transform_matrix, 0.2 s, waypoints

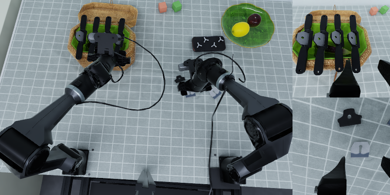R 297 -146 47, 1 1 -100, 25 -97 0, 71. L 380 170 184, 70 -4 -71, -5 -100 1, 56. Camera -4 32 878, 30 1 -95, 5 -100 0
right matrix: 0.969 0.245 0.009 0.297 0.245 -0.969 0.007 -0.146 0.010 -0.005 -1.000 0.047; gripper: 0.071
left matrix: 0.714 -0.046 0.699 0.380 -0.026 -0.999 -0.040 0.170 0.700 0.010 -0.714 0.184; gripper: 0.056

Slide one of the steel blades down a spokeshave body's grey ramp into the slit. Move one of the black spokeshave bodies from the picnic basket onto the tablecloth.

right matrix: 0.969 0.245 0.009 0.297 0.245 -0.969 0.007 -0.146 0.010 -0.005 -1.000 0.048; gripper: 0.069
left matrix: 0.714 -0.045 0.699 0.380 -0.024 -0.999 -0.040 0.171 0.700 0.012 -0.714 0.184; gripper: 0.053
